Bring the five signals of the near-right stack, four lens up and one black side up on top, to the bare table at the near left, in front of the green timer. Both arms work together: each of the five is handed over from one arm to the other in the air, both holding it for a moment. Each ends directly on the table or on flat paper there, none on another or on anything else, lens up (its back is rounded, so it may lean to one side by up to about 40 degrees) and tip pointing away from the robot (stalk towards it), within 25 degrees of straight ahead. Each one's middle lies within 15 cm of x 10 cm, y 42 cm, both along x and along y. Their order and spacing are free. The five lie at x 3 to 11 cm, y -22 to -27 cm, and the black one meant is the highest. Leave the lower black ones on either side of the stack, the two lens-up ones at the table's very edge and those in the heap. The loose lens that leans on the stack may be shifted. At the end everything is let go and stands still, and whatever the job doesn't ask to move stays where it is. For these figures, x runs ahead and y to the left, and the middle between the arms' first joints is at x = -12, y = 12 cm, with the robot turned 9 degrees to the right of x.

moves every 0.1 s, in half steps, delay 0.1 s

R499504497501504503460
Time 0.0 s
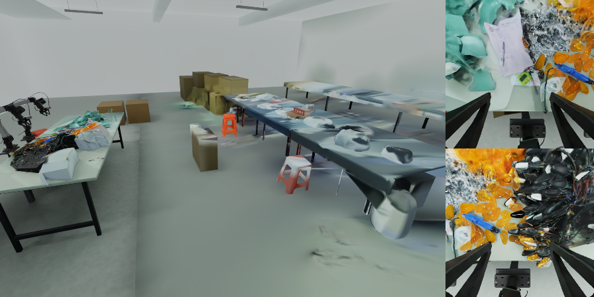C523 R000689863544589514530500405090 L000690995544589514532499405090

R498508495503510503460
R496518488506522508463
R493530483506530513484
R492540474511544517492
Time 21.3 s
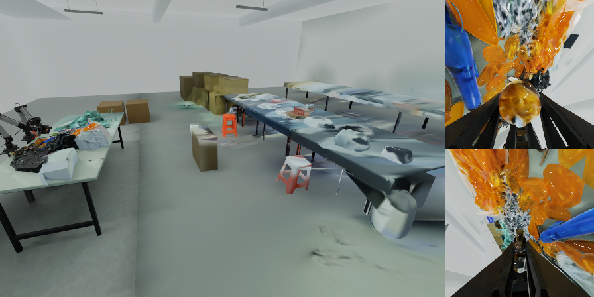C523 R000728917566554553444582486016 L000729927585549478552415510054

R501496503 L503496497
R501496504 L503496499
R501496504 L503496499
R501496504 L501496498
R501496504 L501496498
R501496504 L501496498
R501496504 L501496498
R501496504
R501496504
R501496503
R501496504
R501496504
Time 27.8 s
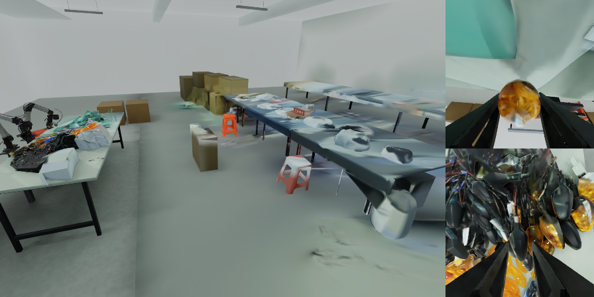C523 R000730846534589469406531488035 L000748999471595489543503410054

L471498468485498514490
L481494476490498509490
L488494485494498506490
L495496490
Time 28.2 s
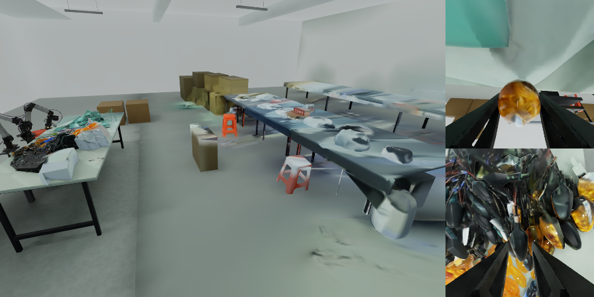C523 R000730846534589469406531488035 L000748999466592483544500410054

L498498495
hold
hold
hold
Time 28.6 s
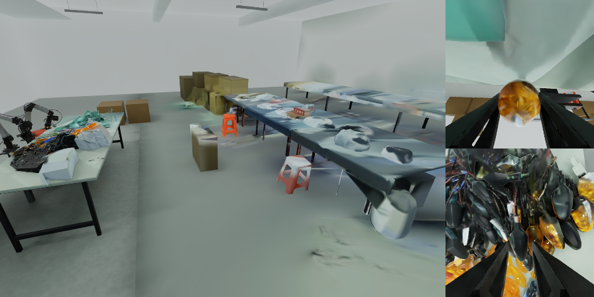C523 R000730846534589469406531488035 L000748999464592482544499410054

hold
R506508494500496500500 L502506501
R511514487500492500500 L502510501
R520528473500488500500 L502520501
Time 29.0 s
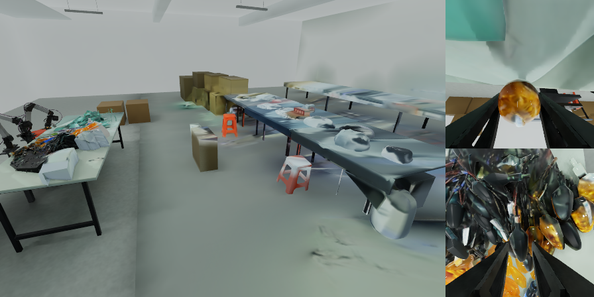C523 R000729845534589469406532487035 L000748999464592481544499410054

R522542468502482501500 L503530503
R522556474501482503500 L506536506
R521556484504482501500 L509538510506500496490
R520540499503486499500 L511526512506500494490
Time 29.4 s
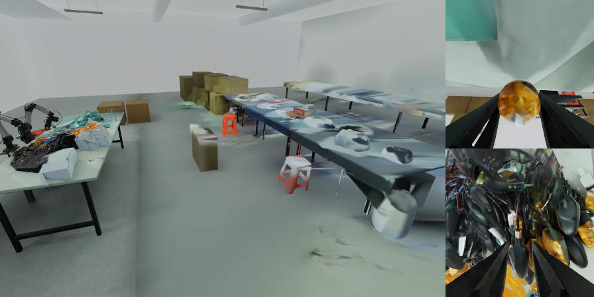C523 R000734838534589469406531484035 L000752999463591479544498410054

R516534502503490497500 L511524512506500494490
R515532501503494497500 L511524512506500496490
R511538500 L509526510504500495490
R506536500 L507526509
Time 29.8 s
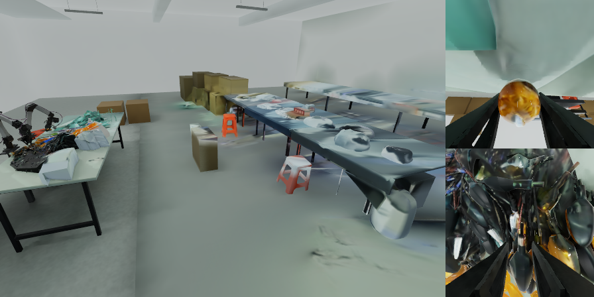C523 R000738838537588470407532480035 L000755999463591480545499411054

R504530501 L507524509504502495490
R502526501 L507524509504502495490
R499524502 L507522509504502495490
R496522505 L507522509504502495490
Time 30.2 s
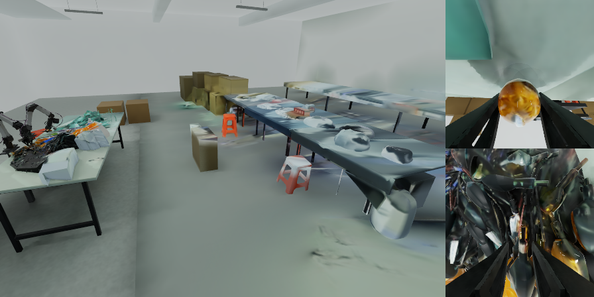C523 R000740837537588471408532479035 L000758999463591480545498411054

R494520506 L509520510504502495490
R494518506 L507516509
R492518506 L507512509
R492518506 L507512509
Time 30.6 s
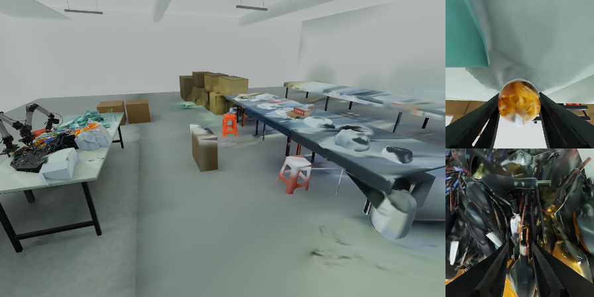C523 R000741837538588471408533479035 L000760999463591480545499411054

R492516504 L507512509
R497508503 L507512509
L507512509
L507512509
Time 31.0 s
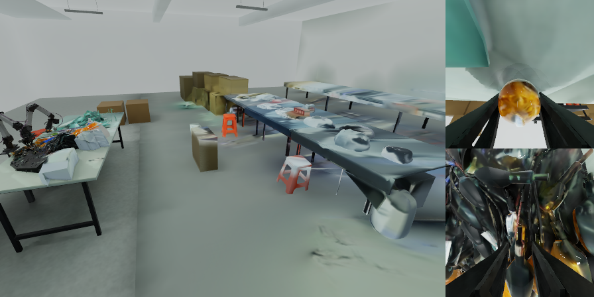C523 R000743837537589472408532479035 L000760999463591480545499411054

L507510509
L507510509
L507510509
R498500499499500502466 L507510509503500497514
R498500499499500502466 L507510509503500497511
